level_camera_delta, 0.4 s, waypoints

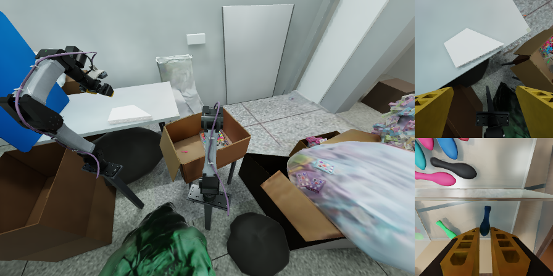R 38 856 609, 6 100 0, 29 -2 -96, 12. L -566 416 709, 9 89 44, 97 1 -24, 93. Camera 715, 0 74 68, 100 -1 0

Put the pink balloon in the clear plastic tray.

R500500500500500500516 L500500500
